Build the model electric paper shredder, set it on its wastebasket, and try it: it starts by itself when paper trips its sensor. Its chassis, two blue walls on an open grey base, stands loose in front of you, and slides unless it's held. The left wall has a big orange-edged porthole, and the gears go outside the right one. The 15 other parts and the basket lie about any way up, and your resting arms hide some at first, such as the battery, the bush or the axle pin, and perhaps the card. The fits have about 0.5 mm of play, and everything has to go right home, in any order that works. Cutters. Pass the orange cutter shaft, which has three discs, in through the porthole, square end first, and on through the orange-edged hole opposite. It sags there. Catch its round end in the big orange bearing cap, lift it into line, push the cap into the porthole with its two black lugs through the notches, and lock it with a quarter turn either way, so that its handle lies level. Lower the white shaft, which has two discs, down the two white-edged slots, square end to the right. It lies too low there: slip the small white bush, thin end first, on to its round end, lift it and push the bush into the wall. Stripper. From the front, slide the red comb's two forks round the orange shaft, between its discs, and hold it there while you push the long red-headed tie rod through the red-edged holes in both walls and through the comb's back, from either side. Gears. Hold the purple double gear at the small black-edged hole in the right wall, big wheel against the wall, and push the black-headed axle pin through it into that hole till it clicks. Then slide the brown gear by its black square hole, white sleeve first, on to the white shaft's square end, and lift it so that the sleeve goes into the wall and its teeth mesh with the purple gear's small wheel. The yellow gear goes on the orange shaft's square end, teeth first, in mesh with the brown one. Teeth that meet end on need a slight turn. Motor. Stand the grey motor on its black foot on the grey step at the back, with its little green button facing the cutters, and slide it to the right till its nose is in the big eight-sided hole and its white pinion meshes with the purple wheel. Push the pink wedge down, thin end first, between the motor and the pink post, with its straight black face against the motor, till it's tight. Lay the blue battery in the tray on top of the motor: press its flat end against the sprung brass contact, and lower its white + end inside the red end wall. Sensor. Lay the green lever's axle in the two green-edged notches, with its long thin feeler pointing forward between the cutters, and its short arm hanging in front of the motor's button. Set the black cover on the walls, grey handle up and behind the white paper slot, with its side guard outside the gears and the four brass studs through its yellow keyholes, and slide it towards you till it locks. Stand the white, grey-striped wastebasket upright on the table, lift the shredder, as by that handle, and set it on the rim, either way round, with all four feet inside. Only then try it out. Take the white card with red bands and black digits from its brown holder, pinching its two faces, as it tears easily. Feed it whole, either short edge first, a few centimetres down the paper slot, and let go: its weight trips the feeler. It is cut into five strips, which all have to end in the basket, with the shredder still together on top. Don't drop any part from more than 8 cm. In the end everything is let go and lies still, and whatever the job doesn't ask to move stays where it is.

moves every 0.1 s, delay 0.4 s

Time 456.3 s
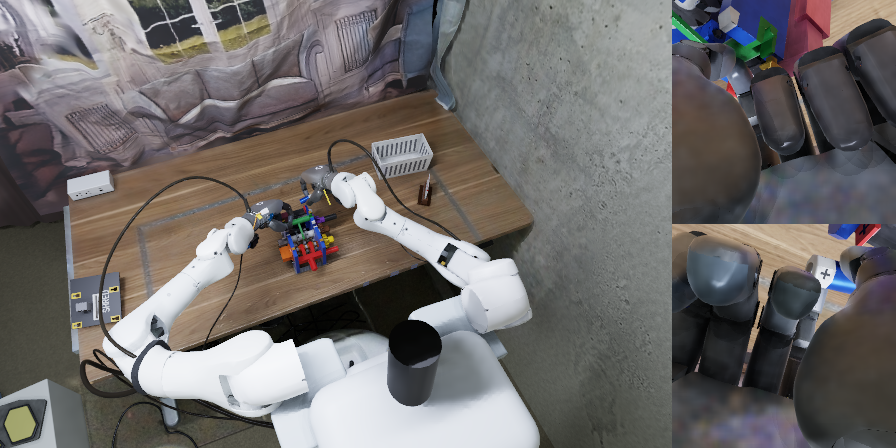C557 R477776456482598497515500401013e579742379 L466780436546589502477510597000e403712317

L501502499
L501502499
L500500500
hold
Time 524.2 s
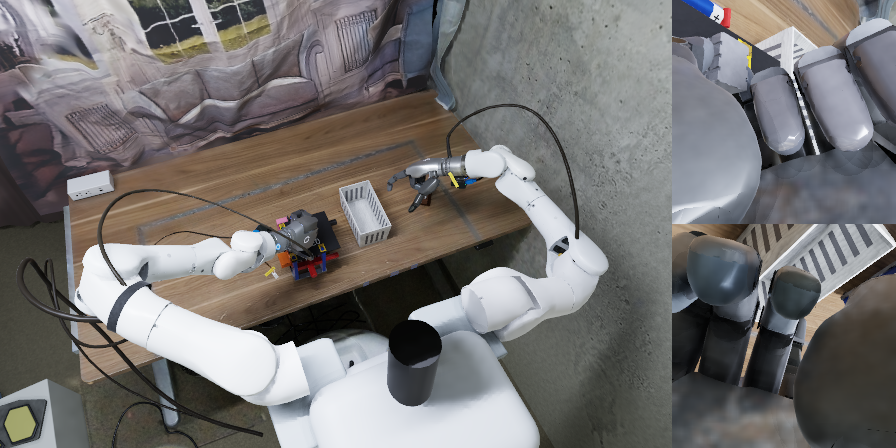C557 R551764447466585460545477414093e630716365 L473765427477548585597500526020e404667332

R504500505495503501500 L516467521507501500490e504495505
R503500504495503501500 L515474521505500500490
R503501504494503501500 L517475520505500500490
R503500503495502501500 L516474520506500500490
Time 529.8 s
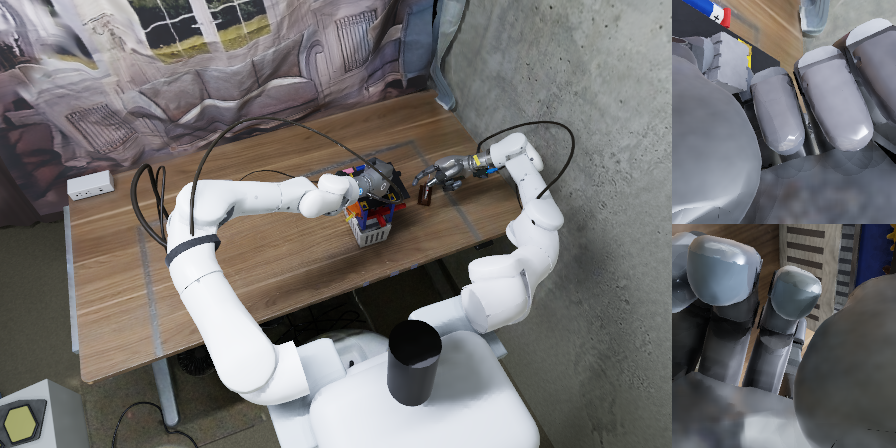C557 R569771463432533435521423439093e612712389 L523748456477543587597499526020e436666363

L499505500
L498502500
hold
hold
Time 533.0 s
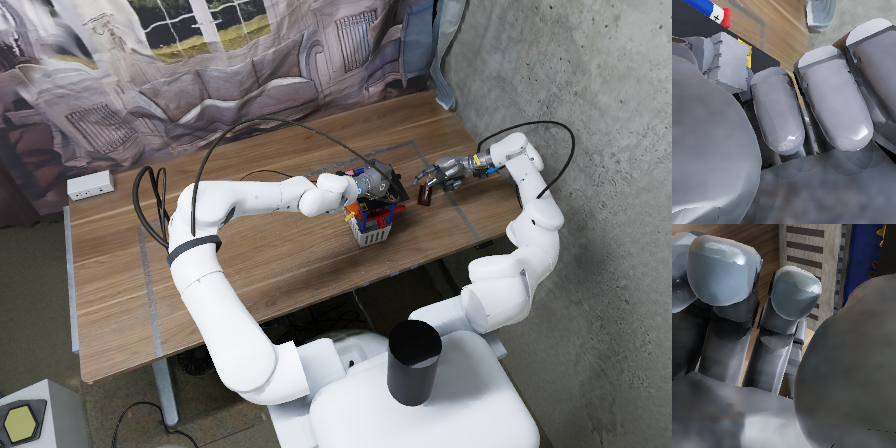C557 R569771463432533435521424439093e612712389 L523751457478546586597499525020e436668363

L499505499
L499504499
L499503499
L499503499
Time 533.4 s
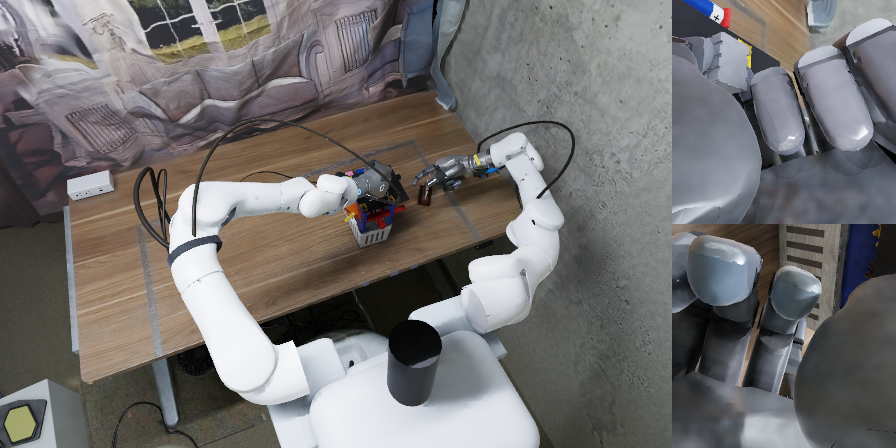C557 R569771463432533435521424439093e612712389 L522752457478546586597499526020e436668364

L499503499
L499502499
L499502499
L499503499
L499504499
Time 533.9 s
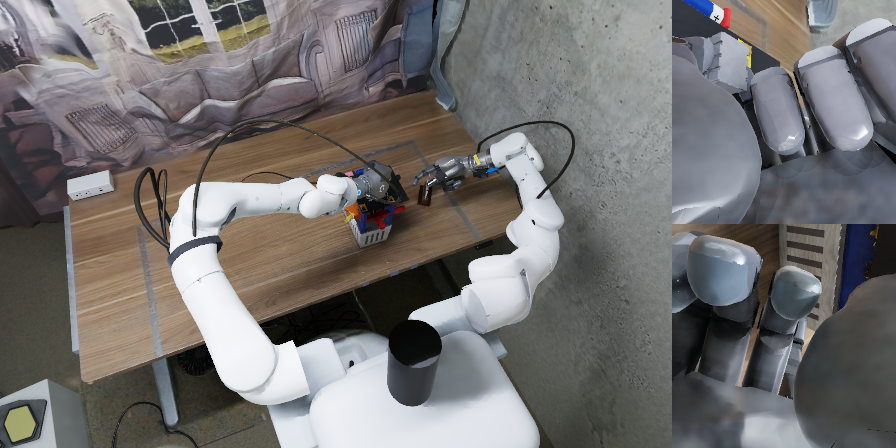C557 R569771463432533435521424439093e612712389 L522752457478546586597499525020e436669364

L499504499
L499503499
L499503498
L499503498
L499503498
L500503498
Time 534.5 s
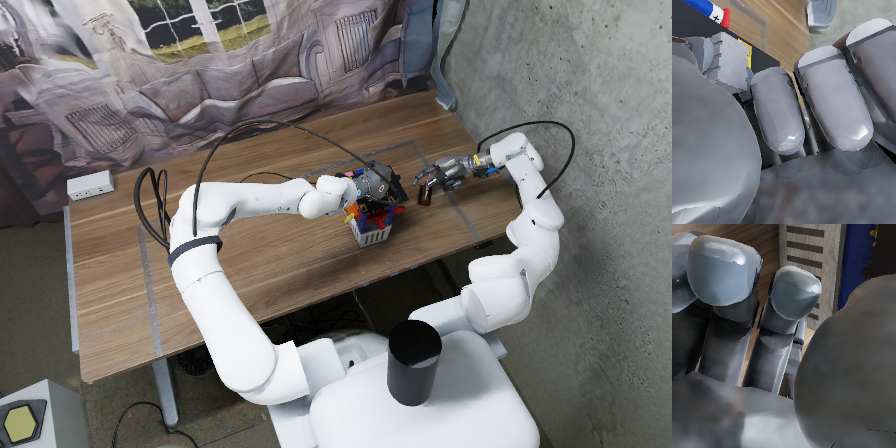C557 R569771463432533435521424439093e612712389 L522753457478546586597499525020e436669364

L500503499
L500503499
L500503499
L500502499
L500502499
L500502499
L500502499
L500502499
L500502499
hold
hold
L500501499499500500524
L500500500500500500524
L500500500500500500517
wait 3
L500496500
L500492500
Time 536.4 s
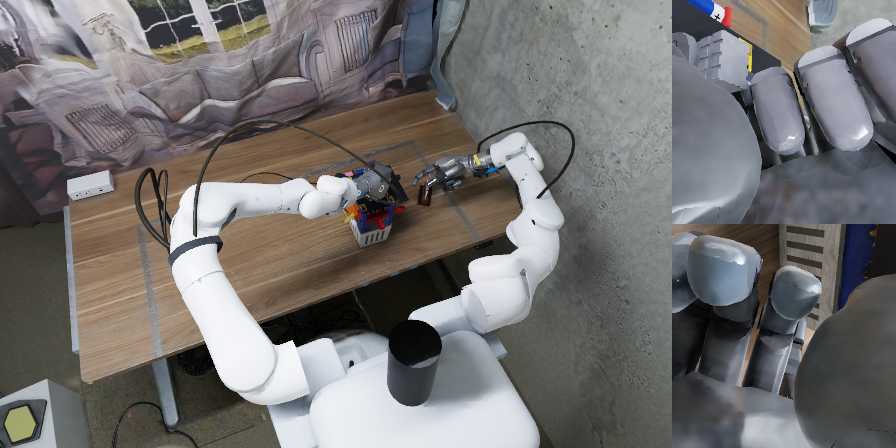C557 R569771463432533435521424439093e612712389 L523753457478546586597499525038e436669364

L500486501
L499482502
L500475502
L500471501
L501478502
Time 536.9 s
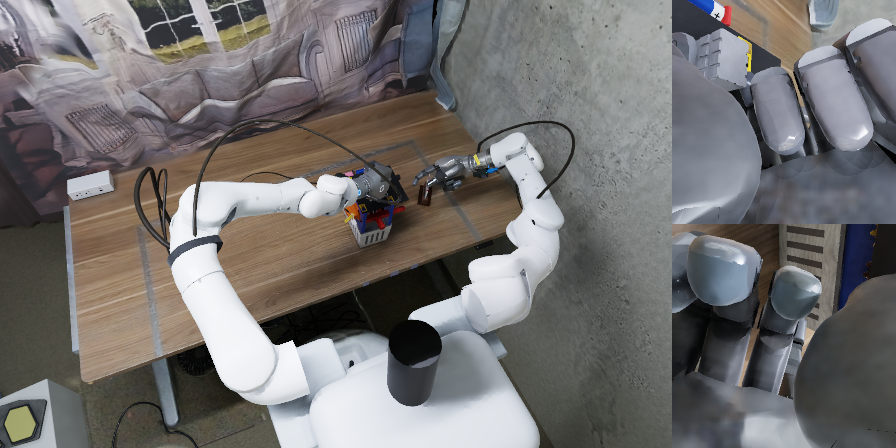C557 R569771463432533435521424439093e612712389 L523752457478546586597499526038e436667363

L500489502
L500497500
hold
hold
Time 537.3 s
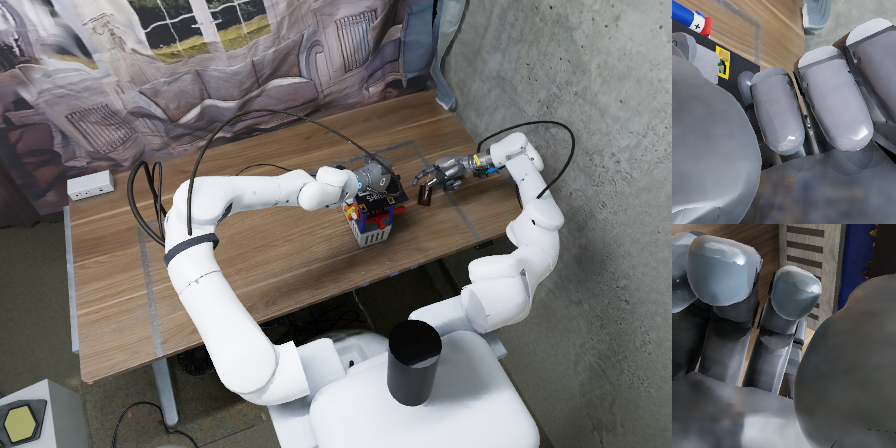C557 R569771463432533435521424439093e612712389 L523743457478546586597499526038e435664362

L499498501
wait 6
R502492502506495498460
R504484504512490496460
R505477506515488495460
R504477506515488495478
R503479504515488495491
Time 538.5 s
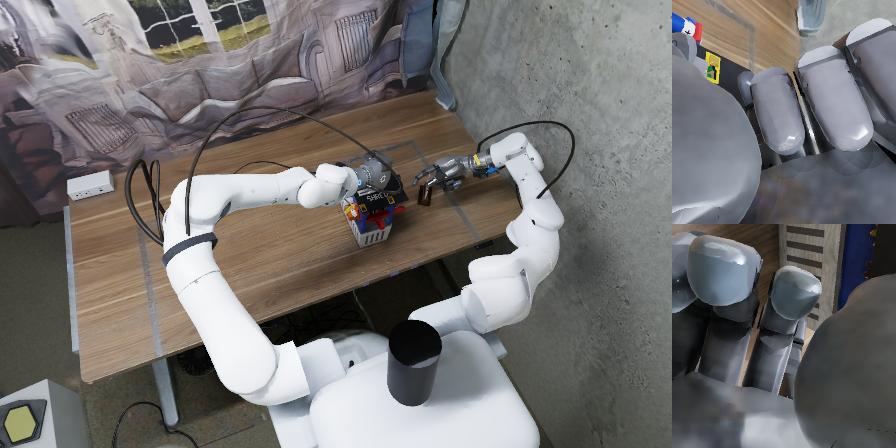C557 R569770463434536434522425438071e612711389 L522743457478546586597499526038e435663362

R503481503515487494500
R503483503516487494500
R502483504516488495500
R502485504515488495500
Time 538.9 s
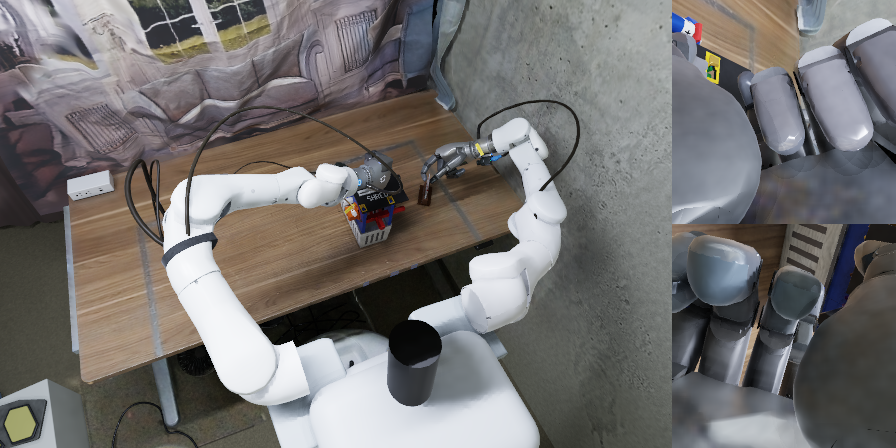C557 R571762465448554434528438427028e613706391 L522743457478546586597499525038e435663362

R502486504515488495500e503483504
R502487504515488495500e503483503
R505493501514487493500
R502495501514487494500
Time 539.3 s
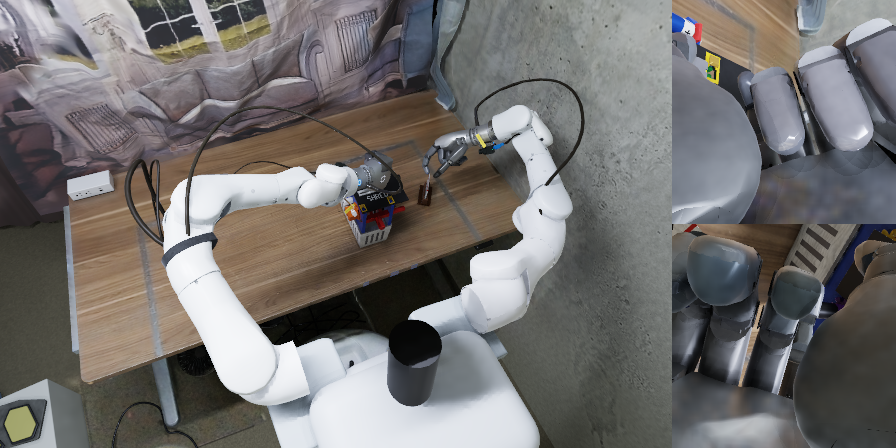C557 R573756466465572440537451421028e614702392 L522743457478546586597499526038e435663362

R500493504515488495500
R501496503515488495500
R502496503516487495500
R502498502515487495500
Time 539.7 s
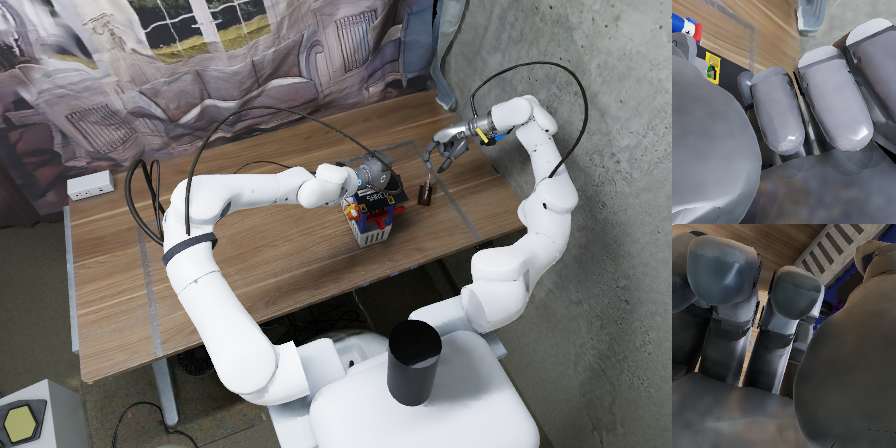C557 R574752467480585451548465420028e615697392 L522743457478546586597499526038e435663362

R501499503515488496500e506491497
R501502503515488496500e507492495
R503505501515487494500
R501507501514487495500
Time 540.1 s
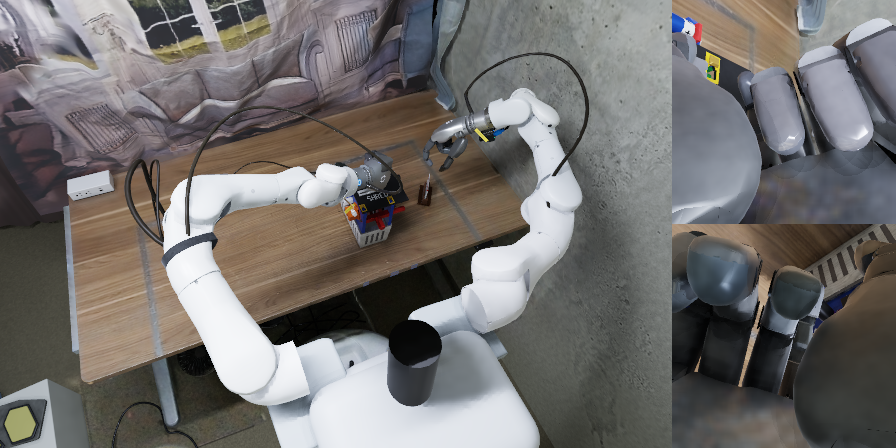C557 R575752468495595469560478423028e616695392 L522743457478546586597499526038e435663362

R500506502515488496500
R501509502515488496500
R500510501515487496500
R499513501514487496500
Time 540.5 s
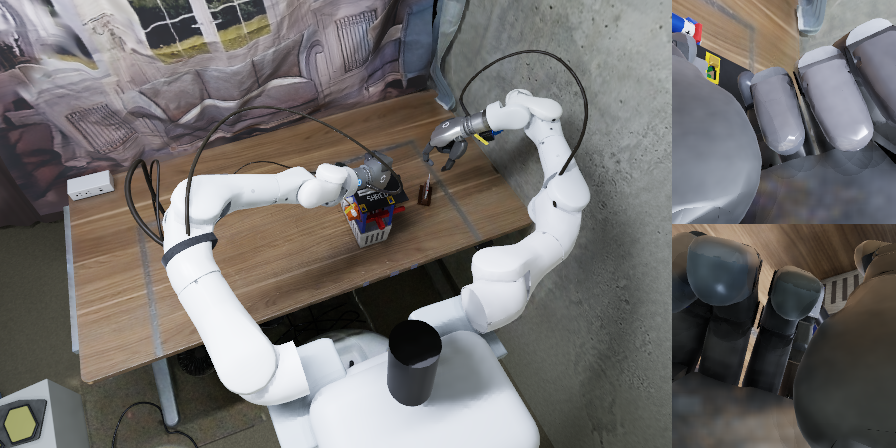C557 R576754469506599490572489431028e619693390 L522743457478546586597499526038e435663362

R499514501514488496500
R500517501515488495500
R500519501515488495500
R500523499514487495500
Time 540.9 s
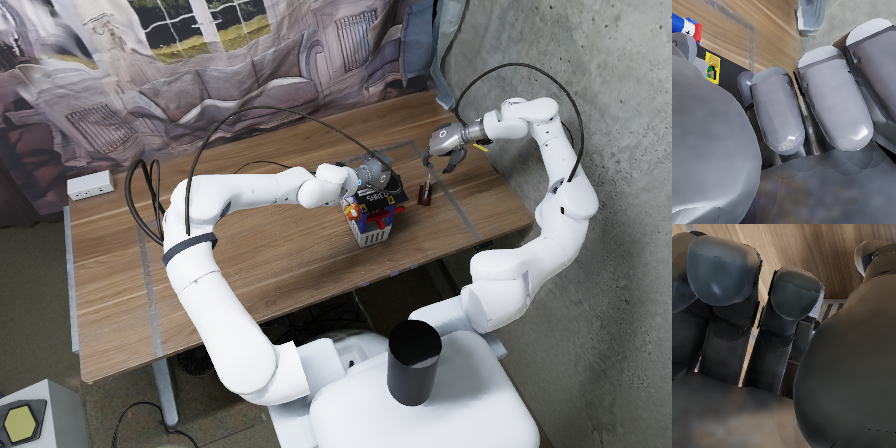C557 R577759471513598513582497443028e623694385 L522743457478546586597499526038e435663362

R501526499514487495500
R501528499513488495500
R501526498511490496500
R501523498508492497500e504510490
